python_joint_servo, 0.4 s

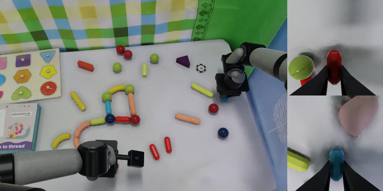R joints -67 28 -100 -45 125 47 11, 434 -294 15, -1 1 -100, -13 -99 -1, 17. L joints -52 57 -96 -134 -6 62 -35, 226 129 34, -1 0 -100, -99 14 1, 18. Camera 43 40 830, 46 -5 -89, -11 -99 0
right.servo_j([-1.174, 0.495, -1.744, -0.782, 2.173, 0.815, 0.186])
right.gripper.move(0.017)
left.servo_j([-0.903, 0.998, -1.683, -2.338, -0.105, 1.090, -0.614])
left.gripper.move(0.018)

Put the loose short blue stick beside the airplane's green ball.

right.servo_j([-1.244, 0.533, -1.754, -0.844, 2.226, 0.843, 0.235])
right.gripper.move(0.011)
left.servo_j([-0.859, 0.975, -1.675, -2.297, -0.113, 1.075, -0.583])
left.gripper.move(0.011)
